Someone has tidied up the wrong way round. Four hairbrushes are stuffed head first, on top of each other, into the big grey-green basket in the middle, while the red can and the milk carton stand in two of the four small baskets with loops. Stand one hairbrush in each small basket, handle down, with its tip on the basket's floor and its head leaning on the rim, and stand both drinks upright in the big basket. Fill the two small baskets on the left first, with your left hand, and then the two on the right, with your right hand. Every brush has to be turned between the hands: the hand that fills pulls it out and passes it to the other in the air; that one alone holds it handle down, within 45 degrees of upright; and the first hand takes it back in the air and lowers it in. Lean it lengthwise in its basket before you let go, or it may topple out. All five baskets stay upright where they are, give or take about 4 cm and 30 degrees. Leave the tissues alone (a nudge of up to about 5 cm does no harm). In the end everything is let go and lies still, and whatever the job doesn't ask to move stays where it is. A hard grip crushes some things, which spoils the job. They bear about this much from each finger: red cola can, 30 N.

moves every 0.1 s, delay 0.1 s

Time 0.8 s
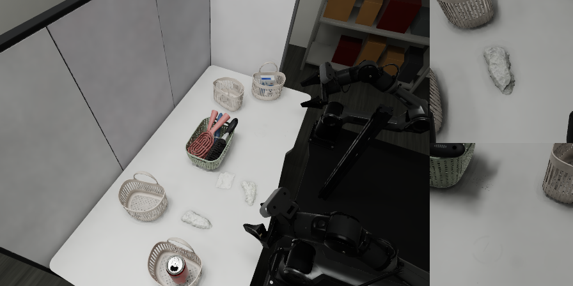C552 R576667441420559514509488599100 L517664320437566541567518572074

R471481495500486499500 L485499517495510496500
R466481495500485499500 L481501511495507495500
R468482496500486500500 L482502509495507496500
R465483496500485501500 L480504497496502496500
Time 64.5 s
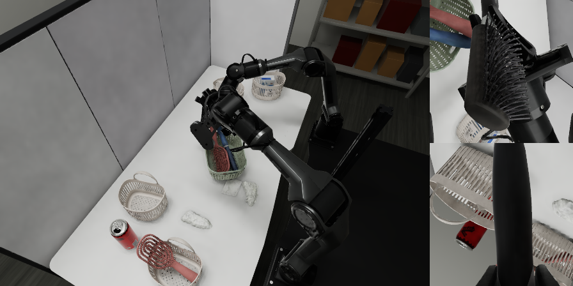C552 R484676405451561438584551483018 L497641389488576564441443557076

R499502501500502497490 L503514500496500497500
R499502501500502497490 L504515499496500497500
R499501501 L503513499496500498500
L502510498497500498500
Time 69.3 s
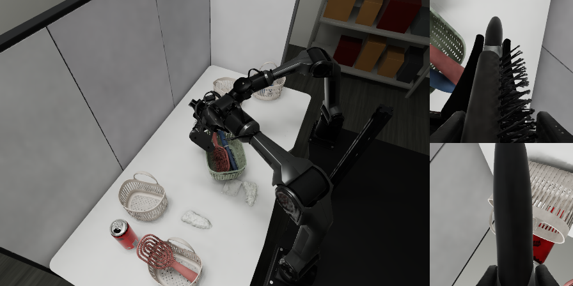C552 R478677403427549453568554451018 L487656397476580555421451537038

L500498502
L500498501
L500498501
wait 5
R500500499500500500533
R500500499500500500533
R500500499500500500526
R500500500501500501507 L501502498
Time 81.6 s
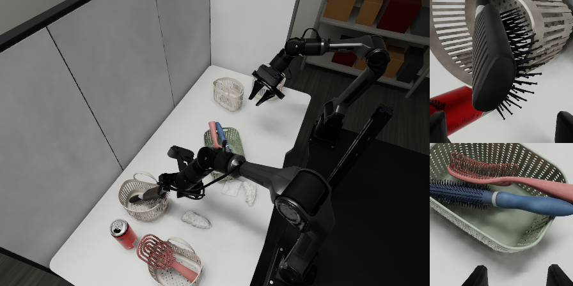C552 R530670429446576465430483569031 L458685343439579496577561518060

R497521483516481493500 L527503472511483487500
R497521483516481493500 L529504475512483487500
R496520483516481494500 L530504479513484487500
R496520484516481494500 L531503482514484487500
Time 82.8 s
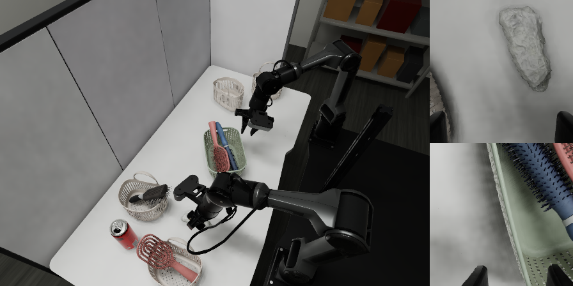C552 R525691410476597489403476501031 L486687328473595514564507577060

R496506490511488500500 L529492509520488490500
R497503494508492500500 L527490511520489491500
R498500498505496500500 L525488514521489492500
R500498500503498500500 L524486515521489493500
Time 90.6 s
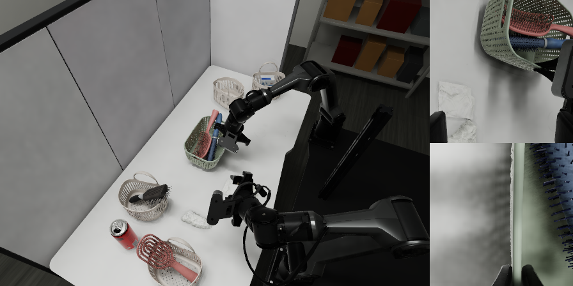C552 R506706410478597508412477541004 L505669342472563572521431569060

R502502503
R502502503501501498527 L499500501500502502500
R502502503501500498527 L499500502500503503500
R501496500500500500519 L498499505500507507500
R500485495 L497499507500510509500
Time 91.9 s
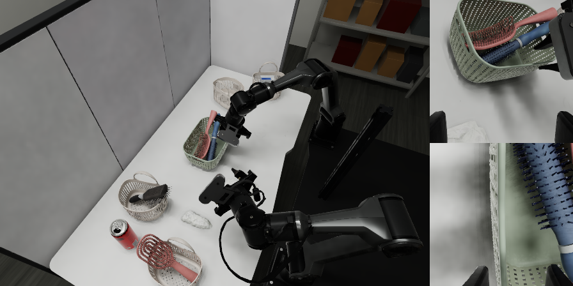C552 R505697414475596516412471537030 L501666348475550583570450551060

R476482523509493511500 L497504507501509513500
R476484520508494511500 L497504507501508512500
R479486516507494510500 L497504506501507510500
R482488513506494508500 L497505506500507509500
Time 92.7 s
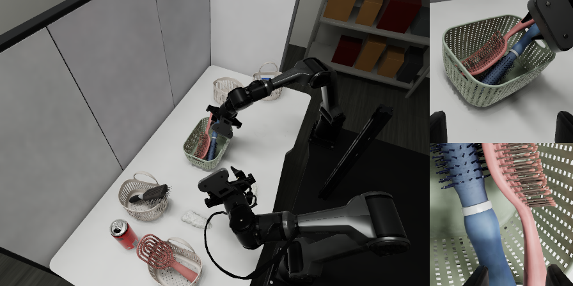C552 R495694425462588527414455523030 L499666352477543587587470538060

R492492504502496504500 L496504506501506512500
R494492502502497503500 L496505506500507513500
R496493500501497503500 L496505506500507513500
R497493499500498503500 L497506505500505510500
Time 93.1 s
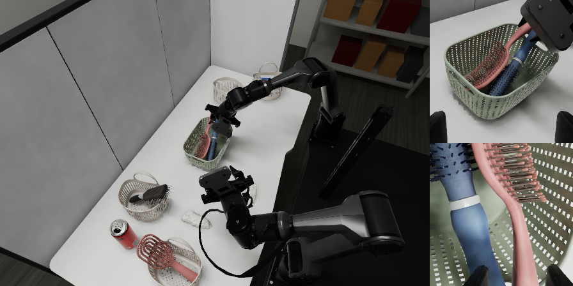C552 R494694427460587528414453521030 L497665353477539589593483532060

R497493498 L498505504500504507500
R498493498 L499506503500502503500
R498492498 L500506502
R498493498 L501506502
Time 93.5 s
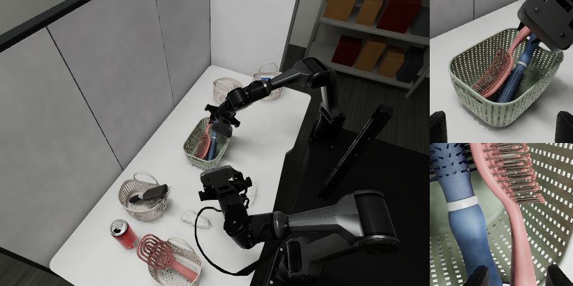C552 R493694427459587528414453520030 L496665354477536590596492528060

R499493499 L501506501
R499494499 L501506501
R500495499 L501505501
R500497499 L501503501
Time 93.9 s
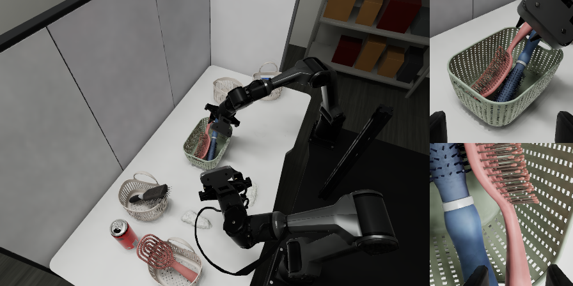C552 R493692427457586528415452520030 L496666354477537590596491528060

hold
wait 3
R498504501
R495508502501499499500
R490517504
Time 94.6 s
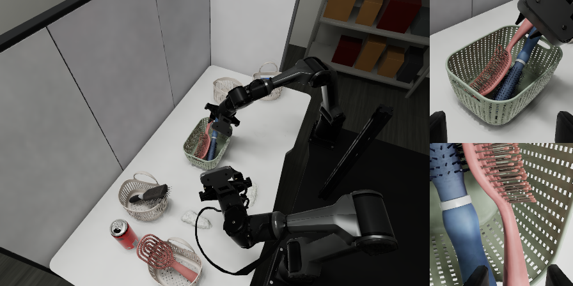C552 R493692427457586527415451519030 L496667354477537590596491528060

R486526506502498498500
R483531508501499498500
R483532508501499498500
R485527507
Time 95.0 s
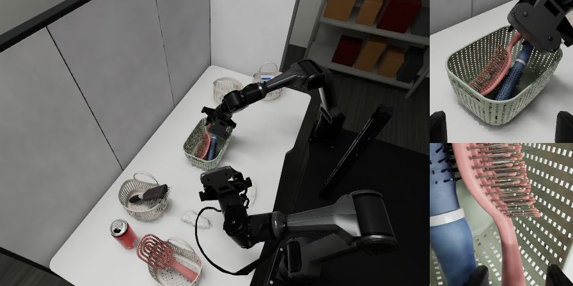C552 R489700429458586528414453517030 L496667355477537590596491528060

R487523506
R490517504
R494515504
R497512503
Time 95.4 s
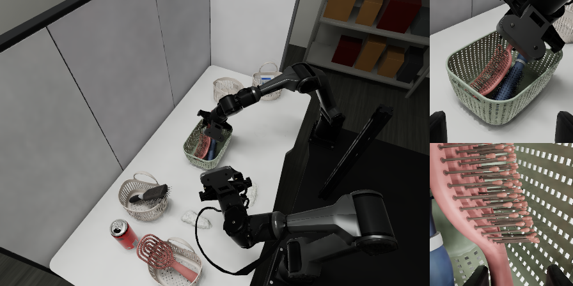C552 R485704430457586527414452517030 L496667355477537590596491528060

R499511503
R500510503
R501510503
R501510502501501498471
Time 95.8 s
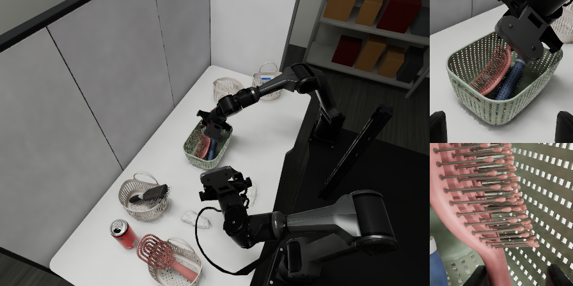C552 R485704430457586527414451516030 L496667355477537590596491528060

R501510502501501498471
R500507502500501498484
R501505501500501498489
R501505501500501499489
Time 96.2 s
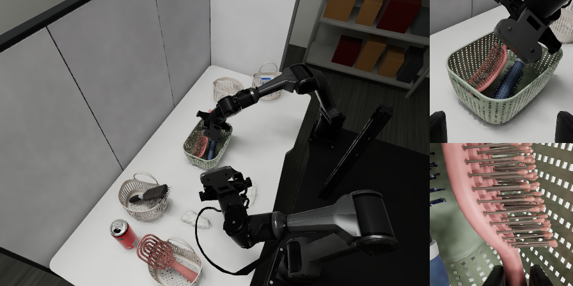C552 R484705431457586528414452516012 L496667355477537590596491528060

R502505500499501499489
R503501500
R503497501
R503486502
R504476504
R504462505
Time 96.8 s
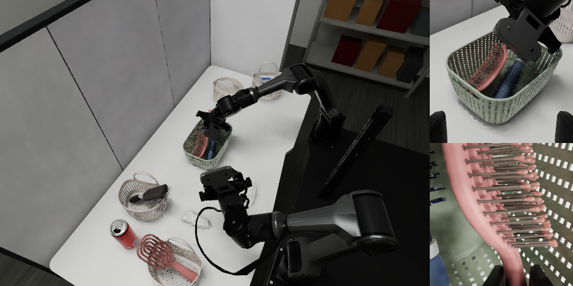C552 R485705431459587528413454517012 L496667355477537590596491528060

R503449504
R501449503499499503490
R505448499495499503490
R509450496492499502490
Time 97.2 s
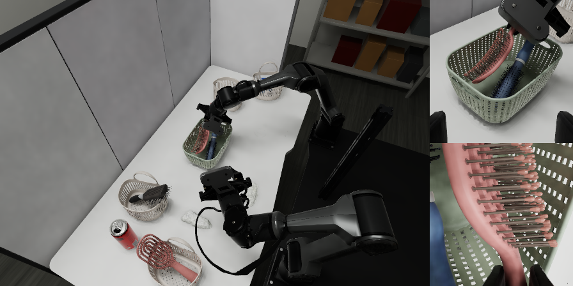C552 R487695433462588528412456517012 L496667355477537590596491528060

R515457489487500501490
R519464482482500500490
R522473476478501499490
R524478472476501499490
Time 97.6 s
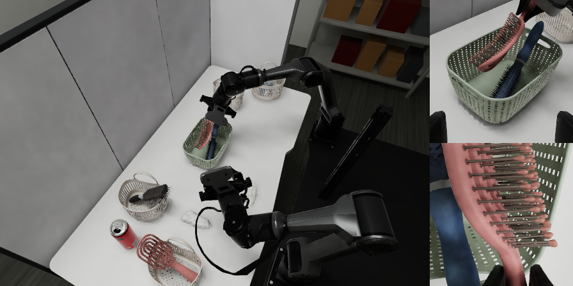C552 R492687429465593513411462527012 L496667355477537590596491528060

R526480470475501499490
R526479469475501500490
R523474468475501501490
R521471468474501502490
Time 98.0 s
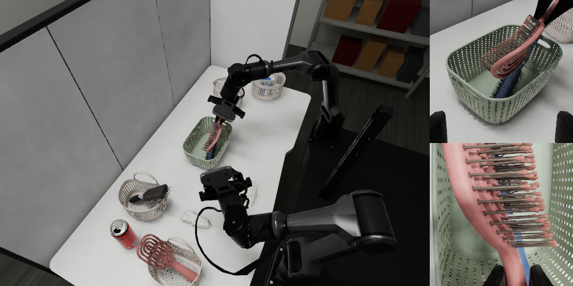C552 R501685420470595489411477538012 L496667355477537590596491528060

R519467468474502504490
R519465468474502504490
R517462469474503505490
R516460469474503505490
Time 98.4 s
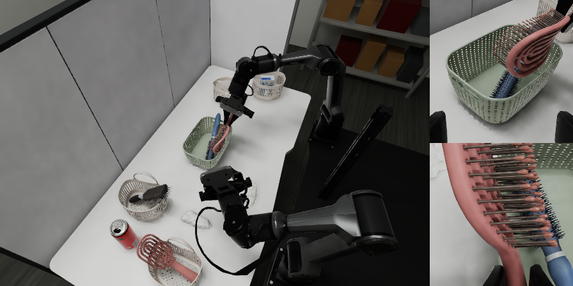C552 R507680412471590467412488546012 L496667355477537590596491528060

R515458471474504505490
R515456473474504505490
R515453475474505506490 L502497504501501499494
R514452477475505506490 L504493509502503498494
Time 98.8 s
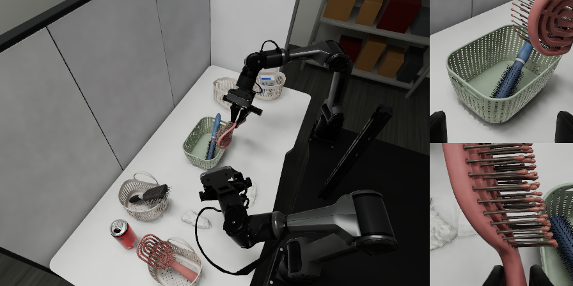C552 R512671404469578445415502552012 L496667355478537590596491528059

R513450480475506507490 L509485518503506496500
R513449481475506507490 L512478526505508494500
R512448484475506507490 L520470535506511491500
R512447487475507507490 L526465541507513488500
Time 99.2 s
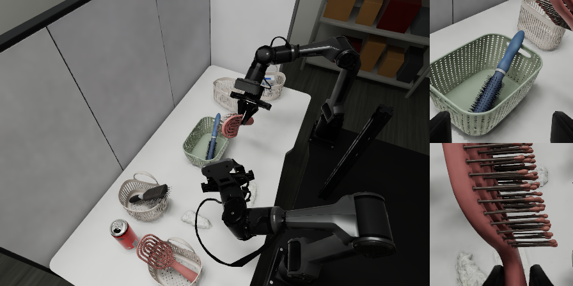C552 R517658397462558428419517556012 L501662363488534593597484519055

R512446490475507507490 L532461543507514486500
R512446493475508507490 L536461542507515486500
R512446496475508508490 L540461538506515486500
R512445499475508508490 L543461536505515486500
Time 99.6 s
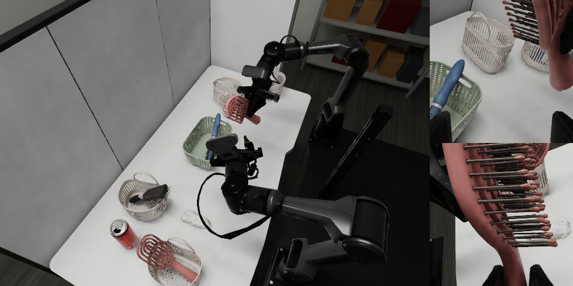C552 R520645394453535419424530557012 L512650377508528596595469502055

R511449501478508508490 L540465529504514487500
R510454502480507507490 L537469524503513488500
R509463502485506506490 L528477516502510491500
R508470502489504506490 L521483511502507494500
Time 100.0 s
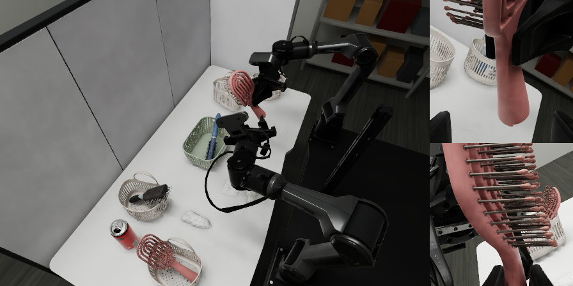C552 R522634395445515418428540556012 L524641386524523594589456488055

R507478501494503505490 L512489506501504497500
R506483500497501505490 L506492503501502499500
R505486500499501504490 L502494501
R505487500499501504490 L501496500
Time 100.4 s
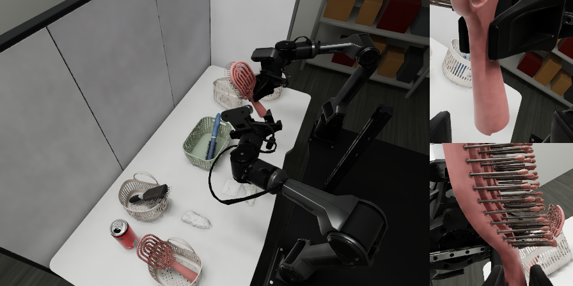C552 R522632395443511418428542556012 L527639387527522594587454485055

R506487499499500504490 L500496500
R506487499500500505490 L500496500
R505489499500500504490 L500496500
R503492499 L501497500
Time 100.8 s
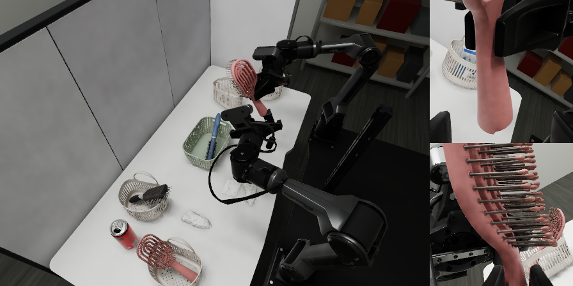C552 R523630396443510419428541556012 L527639388527522594588454485055

R501495499
R500497500
R500498500
hold
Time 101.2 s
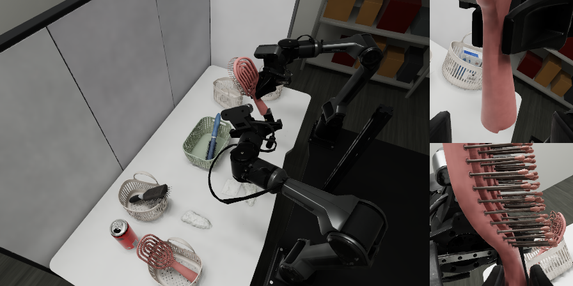C552 R523629396442509419427540556012 L527638388527521594588454485055

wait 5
L501502504500499499500
L502503509499498498500
L503506518499497496500
L502509525499495495500
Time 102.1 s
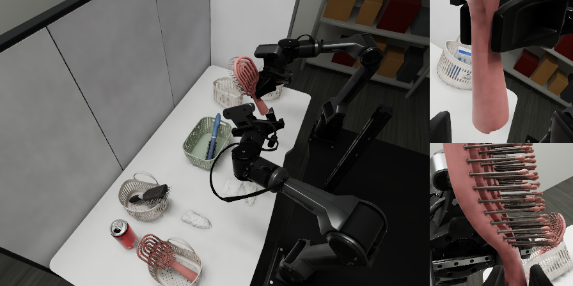C552 R523629396442509419427540556012 L529639390529521593587453484055

L502509528499495496500
L501508527499495498500
L499506521499496500500
L498504516500497501500
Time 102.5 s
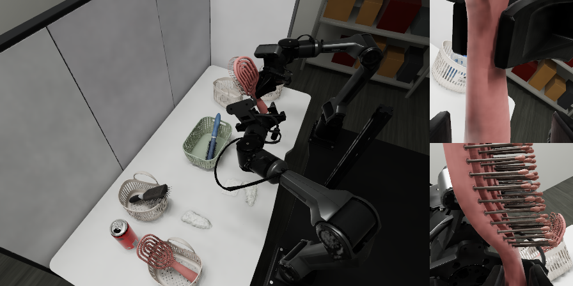C552 R523629396442509419427540556012 L532641398527521594585449487055

L496503509
L496502505
L495502503500498501460
L495502503500498501460
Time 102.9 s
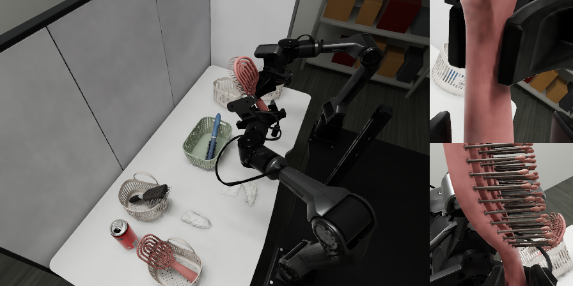C552 R523629396442509419427540556012 L532641400527521594585449487040

L495502502500498501460
R499502500 L499500501500499501474
R499502500 L499501501500500501474
L499500501500500501474
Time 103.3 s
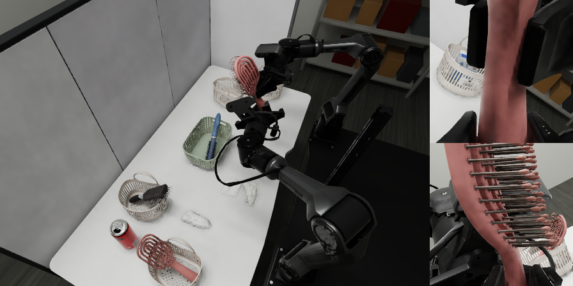C552 R523628396443509419427539556012 L531642400525521594586450488027

R499501500500501499539
R499501500500501499539
R499501500500500499530
R500501499500499500510
hold
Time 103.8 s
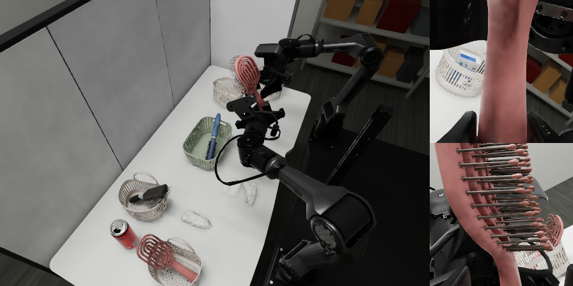C552 R523628396442509419427539557050 L531642400526521594586450488027

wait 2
R504501505
R508501511500499499500
R515502519500500497500
R521503525501501495500
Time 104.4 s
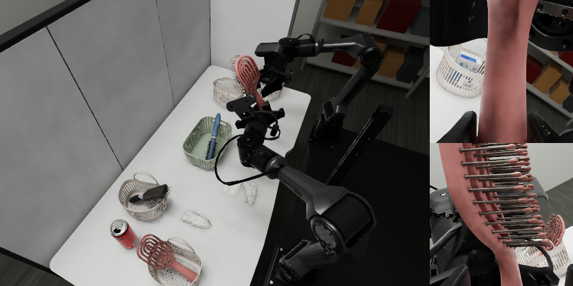C552 R524628399442508419427540556050 L531642400526521594586450488027

R524508526503502490500 L496503502499499502490
R524513524504503485500 L493506505499499504490
R520518520505506480500 L486514510497498509490
R516522516505508477500 L480521514496498512490
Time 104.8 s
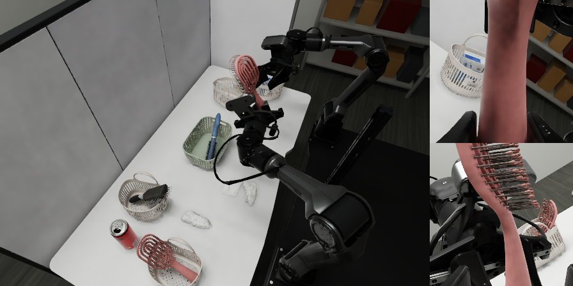C552 R531629407441517421435547560050 L529643402524523594588454489027

R512522515504510478500 L474526517495498516490
R510520516504511480500 L472529519494499518490
R507515514504510484500 L477524515495499515490
R506514516504511485500 L476524515495499516490
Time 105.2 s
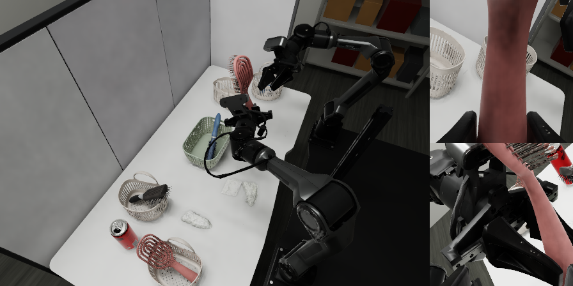C552 R535635410439534428453557567050 L521652407517533593595470493027

R505512518504513486500 L474525515495500517490
R504510517503512488500 L477522513496500515490
R503509517503513488540 L477525513495500515490
R501509519503514487540 L475527514494500517490
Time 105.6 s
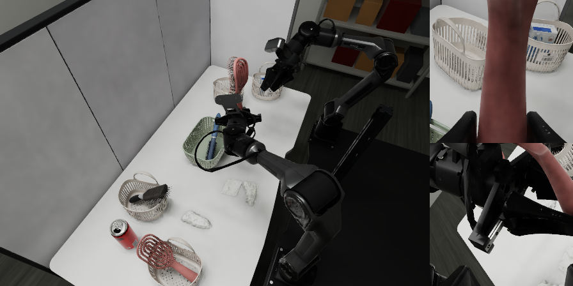C552 R537638414438545436469561573064 L513660412511540591599486494027

R500508517503513489535 L477522512495500515490
R497508517503514489516 L477524511495501515490
R494508516503515487506 L476526512494501517490
R493506514503513489500 L479522510495501514490
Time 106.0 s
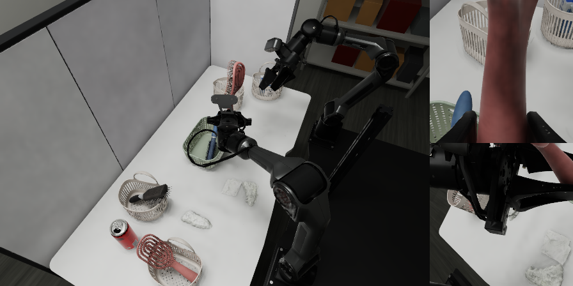C552 R537641419437555445488563577099 L505668416505547588600504492027

R489507513503514489500 L477524510495501515490
R484509513503515487500 L476526512494502517490
R484509512502513489500 L480522510495502514490
R482508514502515489500 L478524509495502515490
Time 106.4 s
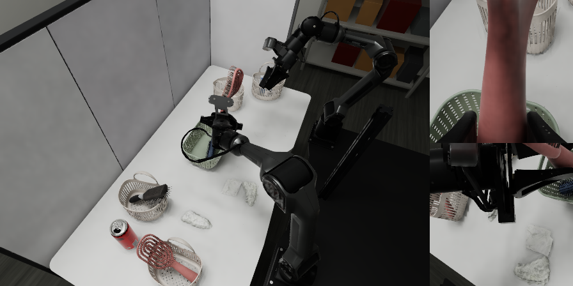C552 R534642421439565455508562578099 L497676420498552585597522489027

R481507514503516490500 L479524509495502515490
R482506512502515491500 L481521508495502514490
R481505513502516493500 L482519507495502512490
R481504513503515494500 L485516507496502510490
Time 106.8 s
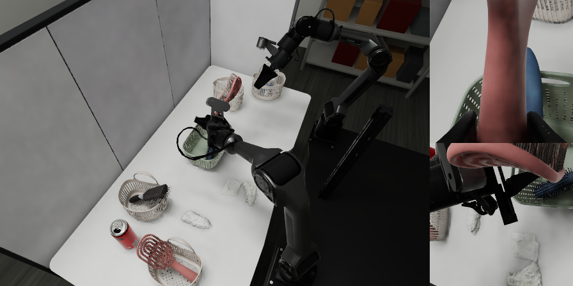C552 R530643424440572465525559577099 L491684422492556582592536484027

R482503513503515495500 L487513506497501509490
R485502511503512497500 L491509504498500507490
R487502509502511498500 L494506503499500505490
R487501508502510498500 L497504503499500503490
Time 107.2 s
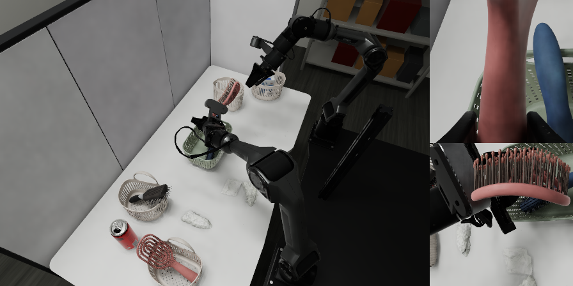C552 R526643426440575474538556574099 L487688424488558581588543482027

R487501509502509498500 L498503502499501502490
R488501509502509499500 L499503502499500502490
R490502508502507499500 L499502502
R491502507502507499500 L500501502
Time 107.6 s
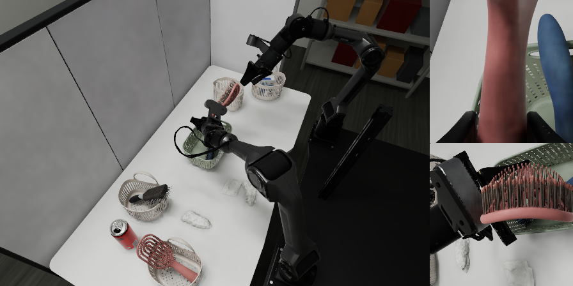C552 R523643427439576479544555571099 L486689424487559580587545480027

R490501507502507499500 L501500502
R492501506502506499500 L502499501
R495502505502504499500 L502499501
R497503504 L502499501
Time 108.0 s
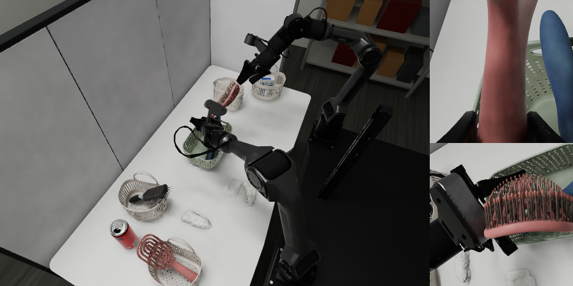C552 R521643428438577483549554568099 L485689424487559580587546480027

R498503504 L502499501
R497503504 L502499501
R497502504
R498502503
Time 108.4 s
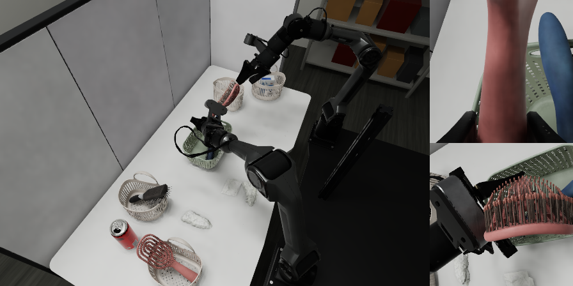C552 R520643429439577484550554568099 L486689424487559580587546480027

R499501502
hold
hold
hold
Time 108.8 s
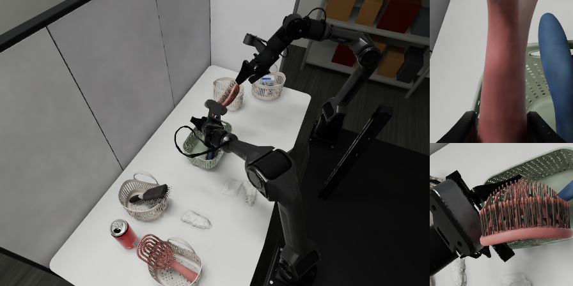C552 R520643429439578485550553568099 L486689424487559580587546481027

R498504500500499501500
R496507500501498501500
R490516500502497501500
R486523499503495502500
R482527498502495502500
R481527498501496502500
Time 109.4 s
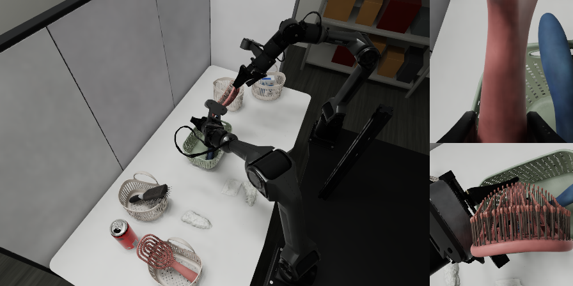C552 R517650429439578485547551572099 L486689424487559580587546481027

R482522497500497502500
R484519497
R487513498
R491509498
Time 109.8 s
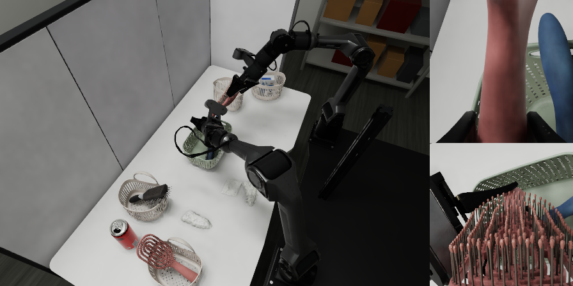C552 R512656428439578484546551573099 L486689424487559580587546481027

R495505498
R497503498
R498502498499500501460
R499501499499500501460
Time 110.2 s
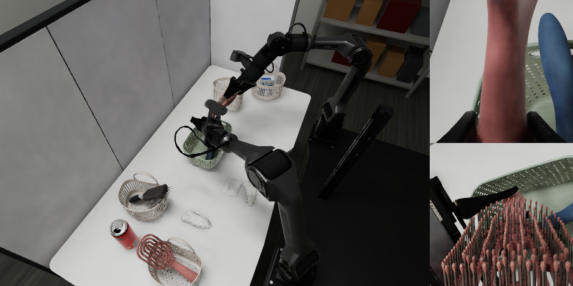C552 R511657428438577485545551573092 L486689424487559580587546481027

R499501499499500501460
R500501499499500501460
R500501499499500501460
R500501499500500500460
